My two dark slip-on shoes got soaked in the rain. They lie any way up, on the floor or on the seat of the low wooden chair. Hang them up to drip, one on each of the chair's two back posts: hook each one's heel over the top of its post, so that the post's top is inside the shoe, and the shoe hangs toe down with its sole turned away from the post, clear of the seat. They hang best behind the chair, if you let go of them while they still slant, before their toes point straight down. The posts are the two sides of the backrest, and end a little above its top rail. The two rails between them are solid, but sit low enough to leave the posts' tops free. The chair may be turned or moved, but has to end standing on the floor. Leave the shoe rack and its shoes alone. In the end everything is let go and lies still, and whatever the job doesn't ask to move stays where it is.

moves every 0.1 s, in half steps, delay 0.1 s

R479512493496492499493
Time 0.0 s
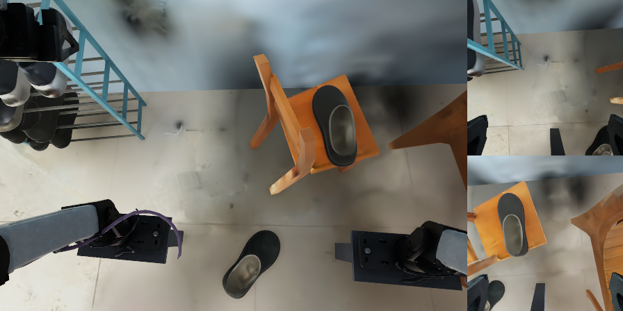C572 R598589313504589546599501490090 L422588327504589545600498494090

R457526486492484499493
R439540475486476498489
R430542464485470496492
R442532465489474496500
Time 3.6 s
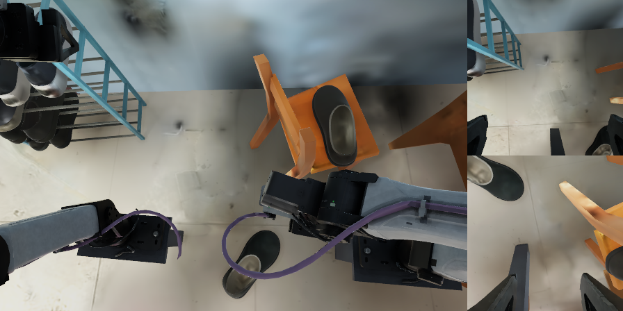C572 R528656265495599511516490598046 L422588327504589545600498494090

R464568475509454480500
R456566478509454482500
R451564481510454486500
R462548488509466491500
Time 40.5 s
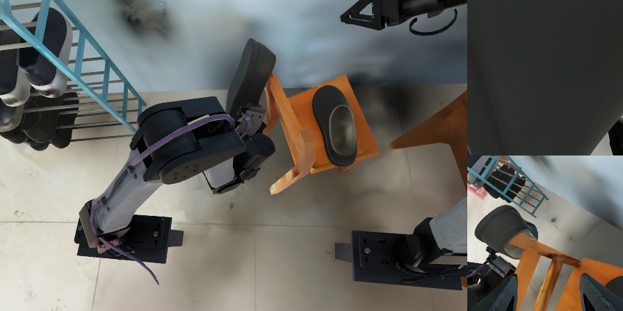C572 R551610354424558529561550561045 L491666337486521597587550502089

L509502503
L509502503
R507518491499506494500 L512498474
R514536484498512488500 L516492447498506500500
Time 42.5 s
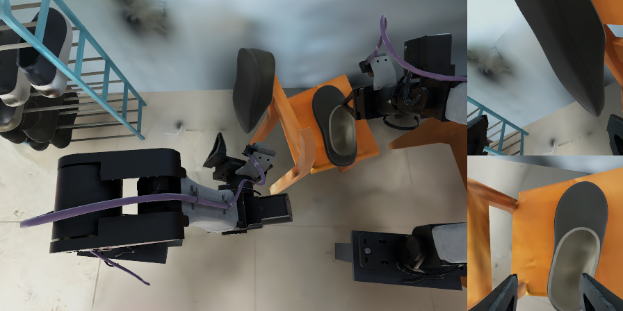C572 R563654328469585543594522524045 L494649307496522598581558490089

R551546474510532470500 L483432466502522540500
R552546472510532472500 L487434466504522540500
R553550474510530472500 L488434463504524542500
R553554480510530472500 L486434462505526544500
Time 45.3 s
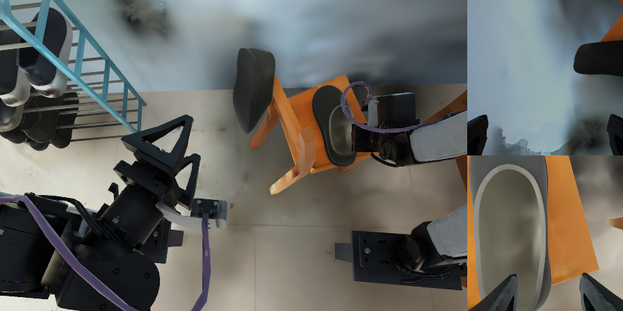C572 R576677319504588548600496499045 L484587285548524584490597478089

L518500499501516504500
L515498504500514502500
L515492504502514498500
L516490500499514496500
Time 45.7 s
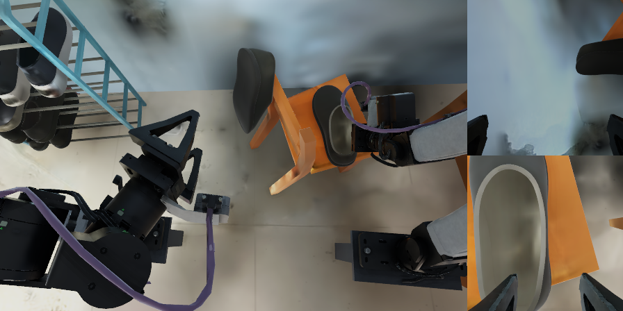C572 R576677319504588548600496499045 L485586286549524584486597481089

L514494496499512496500
L513496492497512496500
L511500490497510496500
L509502491496510499500
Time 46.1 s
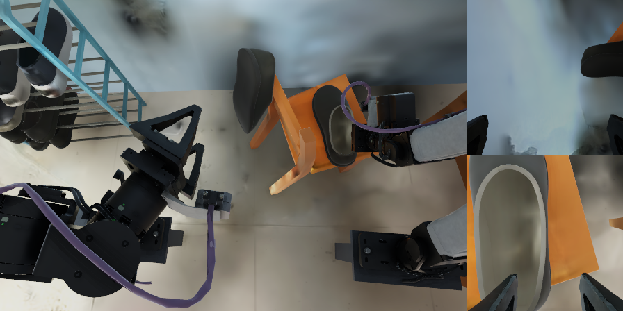C572 R576677319504588548600496499045 L486585287551522583486597483089

L507502491496508499500
L505502491495508497500
L503502493496508499500
L503500493498506498500
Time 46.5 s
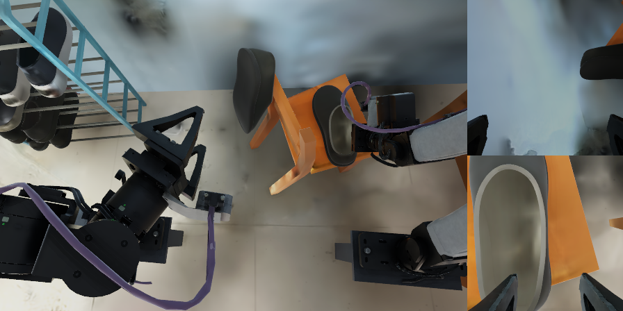C572 R576677319504588548600496499045 L486586287553523582486597482089

L503500495
hold
hold
hold
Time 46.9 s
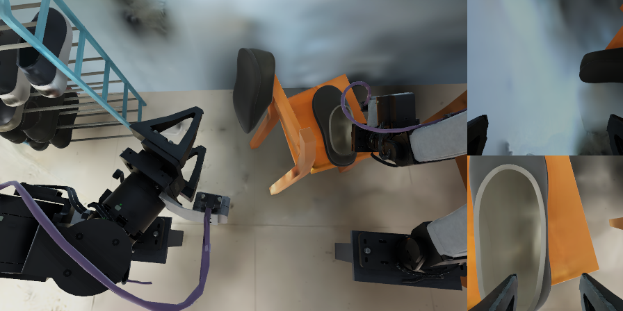C572 R576677319504588548600496499045 L486585286554523581486597481089

R502516510
R501532520501498504500
R502538526
R502530536505500503500
R502530552510500500500
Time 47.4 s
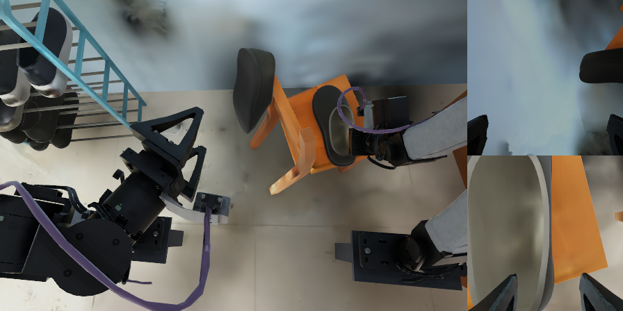C572 R576684318503590544600497500045 L486585286554523581487597481089

R503540560512500500500
R504544554510500500500
R507536547508500501500
R507522543510500500500
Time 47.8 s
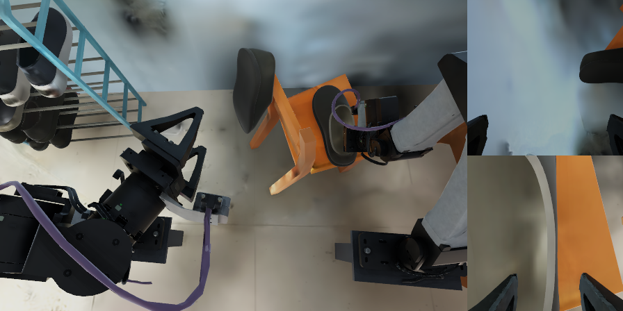C572 R575691323502590544600498499045 L487585286554523581487597481089

R506516542510500500500
R507512529508498499500
R505508521
R507502517
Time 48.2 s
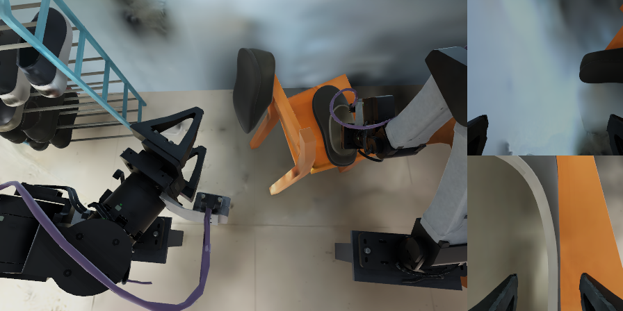C572 R575694326502588547600498499045 L487585286554523581487597481089

R506500515
R506500513504500499460
R508502513504500499460
R506502511502500500475
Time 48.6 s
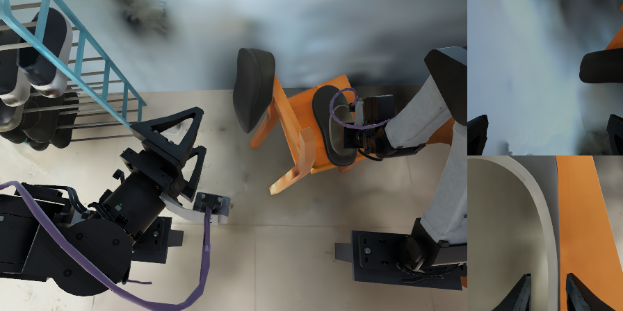C572 R576694327502588547600498499017 L487585286554523581487597481089

R499502508502498502491
R500500510502498500492
R499500508502498500492
R502500510
R501484508
R501468508
R501442508
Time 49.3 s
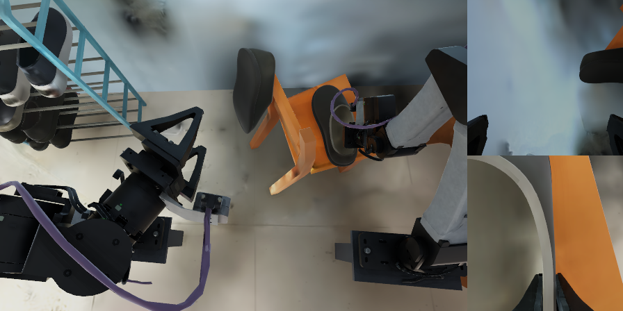C572 R576694327503588547600497499008 L486585286554523581487597481089

R499420508
R498388512506500501493
R499370516509502503493
R498402510506502501493
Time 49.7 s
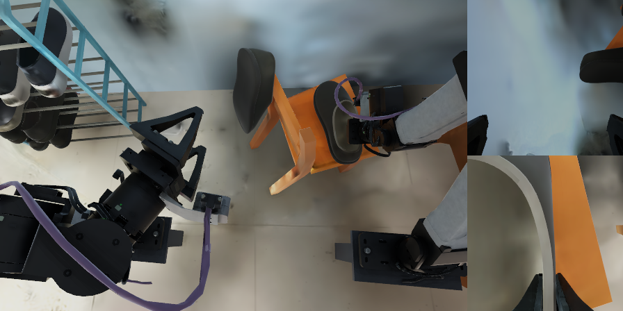C572 R576684328503589546600497500008 L486585286554523581487597482089

R498444502
R500482498
R500490500
R498482512
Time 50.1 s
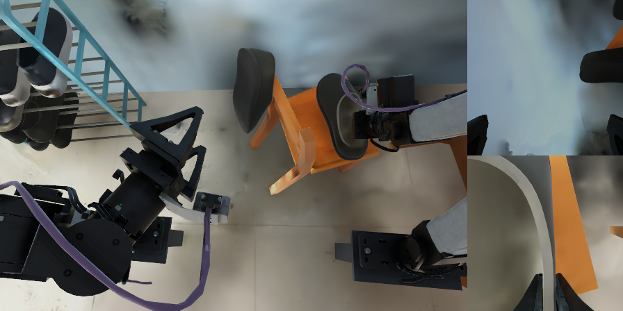C572 R576677327503589545600497500008 L486585286554523581487597482089

R497480519509500503493
R497480521509502503493
R499480520509502503493
R497480521509500503493
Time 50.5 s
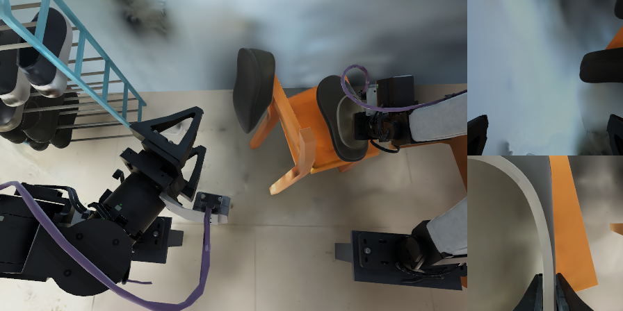C572 R577677326503589545600496500008 L486585286554523581487597482089

R499482516509500503493
R498488510506500501493
R499496506
hold
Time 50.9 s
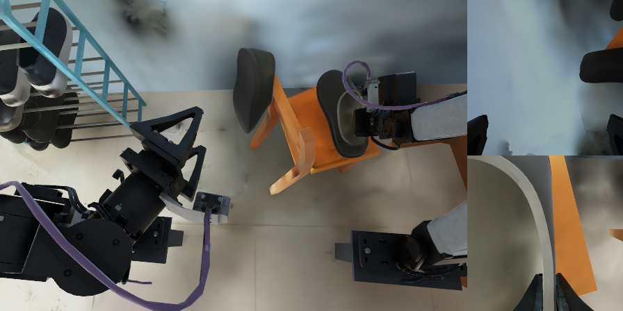C572 R576675328502588547600497500008 L486585286554523581487597482089

hold
hold
hold
hold
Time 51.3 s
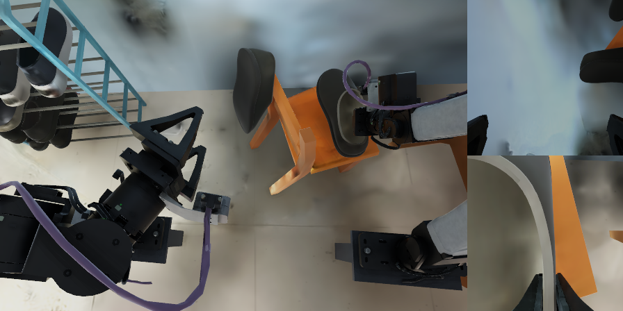C572 R576675329502588548600497500008 L486585286554523581487597482089

hold
R501502496
R501504496
R501504496
R498478498498500502493
R496454499496498503493
R488416500499494508493
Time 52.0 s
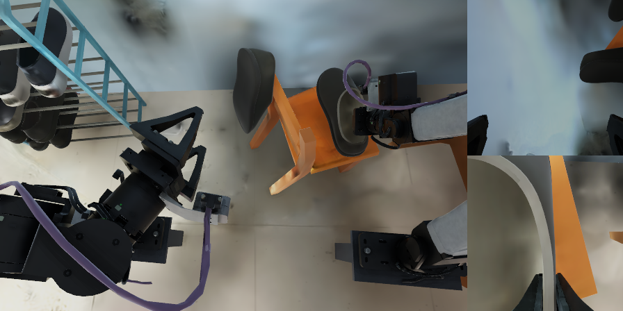C572 R576674329502588548600497500008 L486585286554523581487597482089

R483388505504492514493
R475376498505486517493
R471378482501482520493
R466386465495476521493
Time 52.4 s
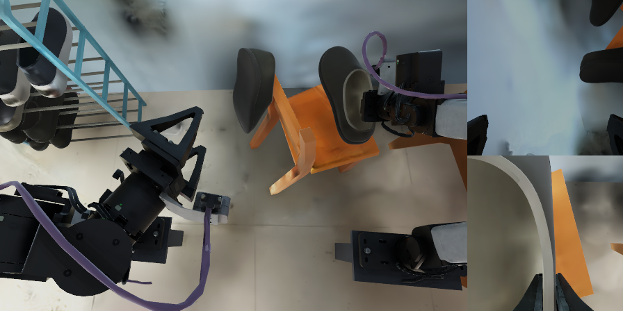C572 R574655332495583555600504503008 L486585286554523581487597482089

R462388453493474521493
R461390443495470519493
R458388440497466517493
R450390437494458515493
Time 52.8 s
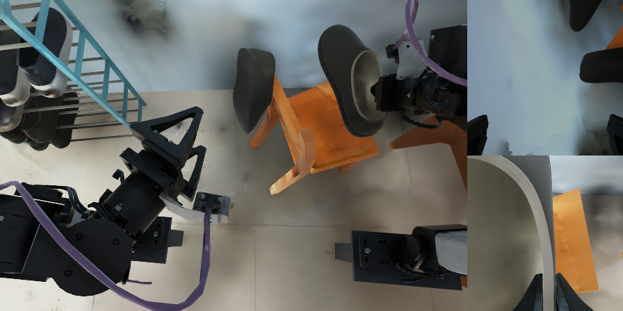C572 R570635328482580557598513512008 L486585286554523581487597482089

R442392440492452511493
R420402444488448514493
R402412442486448516493
R395434437483450519493
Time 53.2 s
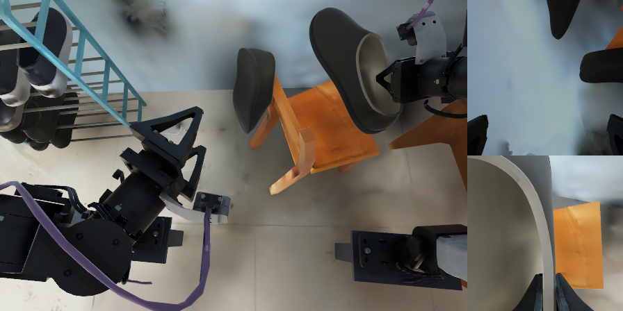C572 R563617324468578554594518529008 L486585286554523581487597482089

R397450435483454521493
R410464439483462519493
R414470439482464517493
R411468437484464517493
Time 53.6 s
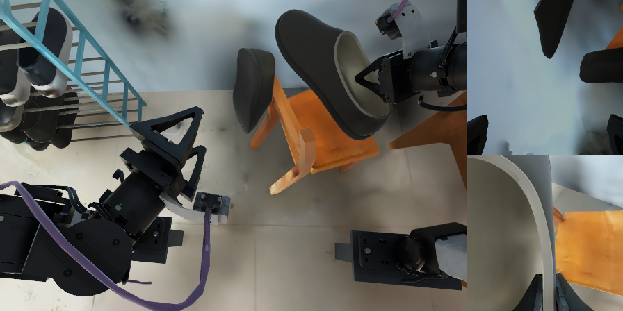C572 R549608318453577543585526547008 L486585286554523581487597482089

R412468439486466516493
R417472438486466516493
R428476440486470514493
R441478446488472514493
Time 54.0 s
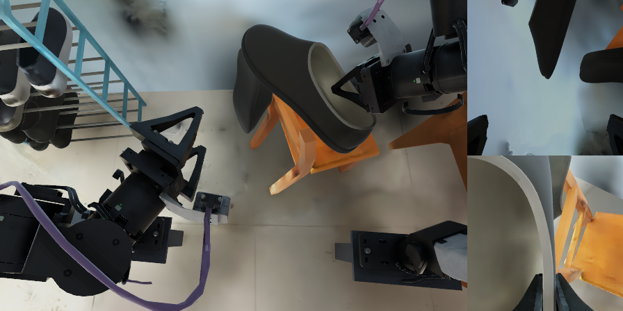C572 R538604310443575533575531558008 L486585286554523581487597482089

R450480451490476512493
R462484463489482510493
R466484465491484509493
R471484468491484509493
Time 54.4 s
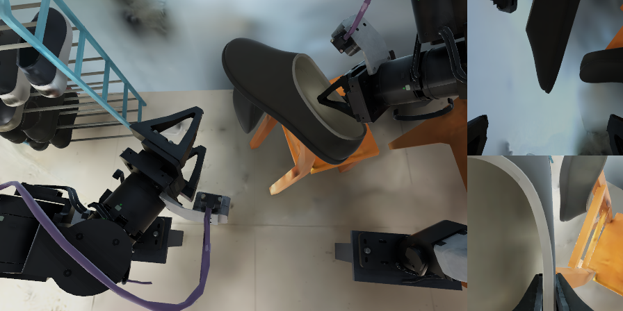C572 R532602306438574526569535564008 L486585286554523581487597482089

R471486468493484509493
R471484468493484507493
R471484468493484507493
R473484468493484509493
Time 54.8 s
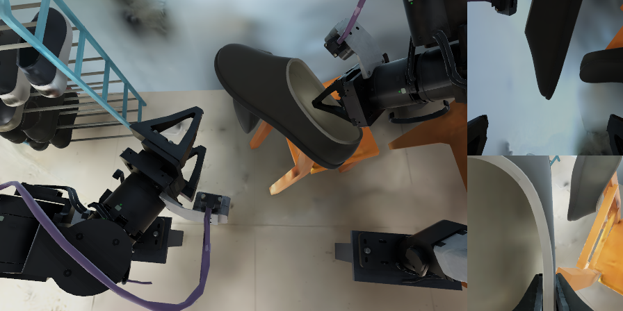C572 R529601303437574524566536566008 L486585286554523581487597482089

R475484469493484509493
R477486471493486507493
R482488474493488507493
R484488478493490507493
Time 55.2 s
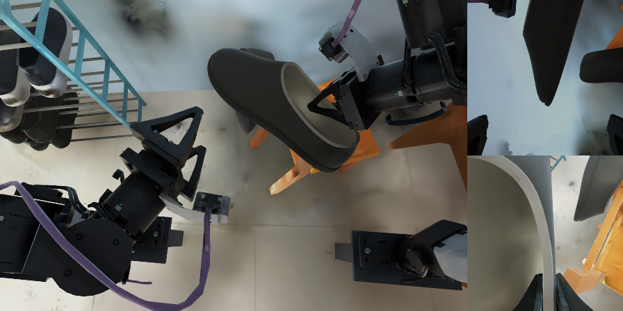C572 R527601302435573521564536568008 L486585286554523581487597482089

R487488480493492507493
R487488482495492507493
R487488482495490505493
R489488483495492505493
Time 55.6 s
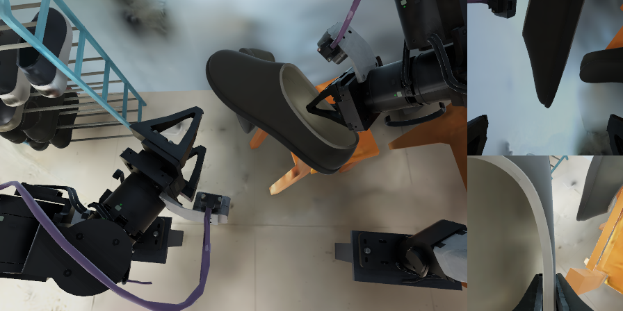C572 R527601301434573520563538568008 L486585286554523581487597482089

R492492487497494505493
R495500493
R499506496
R502506498
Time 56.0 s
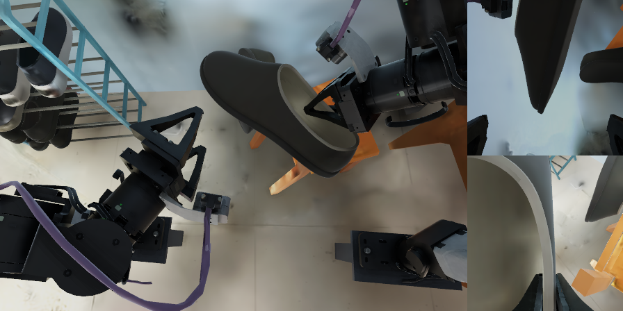C572 R525599299432571517560540569008 L486585286554523581487597482089

R502506500
R502506500
R502506500
R502506500
R502506500
R502506500
R502506500
R500504502
hold
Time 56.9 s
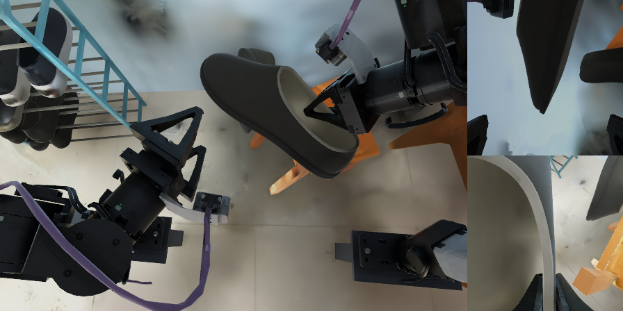C572 R525599299432571516560541569008 L486585286554523581487597482089

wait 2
L514494510499500506500
L527488520498502512500
L540492536498502510500
L547494543497506505500
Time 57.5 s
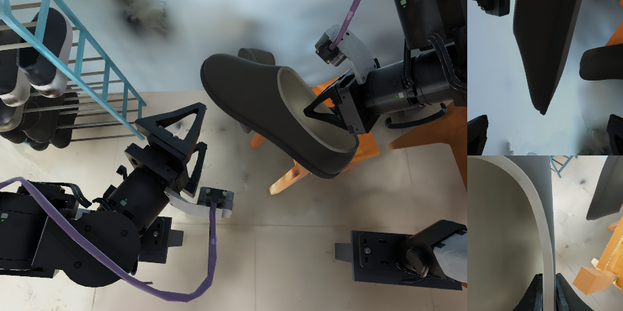C572 R525599299432571516560541569008 L488586289551525582483597481089

L547500541498510498500
L550500535497512494500
L554504538499512494500
L559510543499512496500
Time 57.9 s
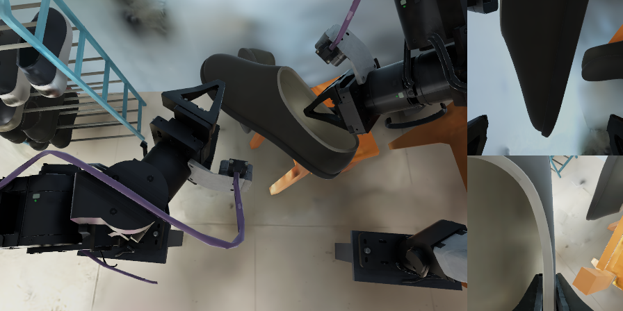C572 R525599299432571516560541569008 L493587297549528583480596480089

L550508533499512496500
L545502527501512494500
L542498524501512492500
L539500528501508494500
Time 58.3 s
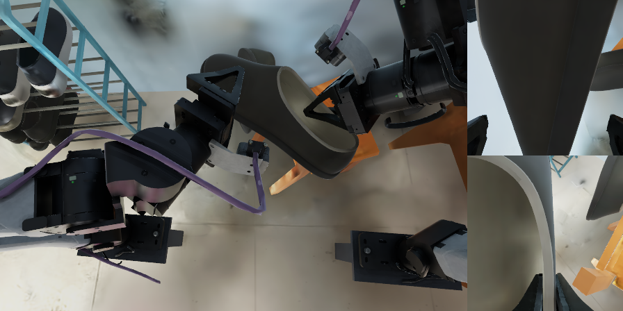C572 R525599299432571516560541569008 L498590304550528582479596480089

L534502523501508496500
L529500518501508494500
L525494516501508494500
L523496517501506494500
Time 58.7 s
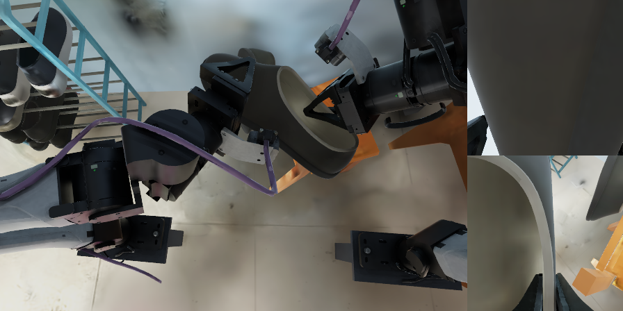C572 R525599299432571516560541569008 L502591308551528582479596480089

L523500515499506496500
L523498515499506496500
R497496496 L520496513501504494500
R495494493 L518492511501504494500
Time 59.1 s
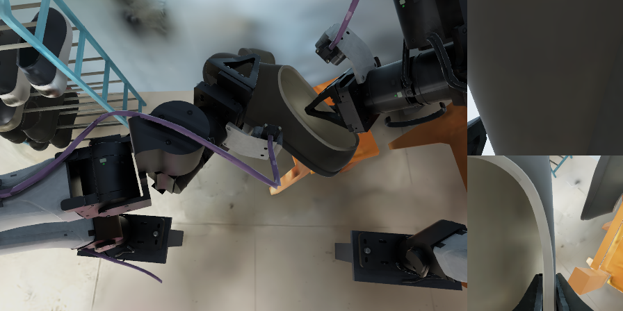C572 R526600300434573519562538569008 L503592310552529580478596480089

R493492491497496505493 L518490511501502494500
R492492489497496505493 L516490510501502494500
R492494489497496505493 L514490510501502494500
R492492489495496507493 L513488508501502492460
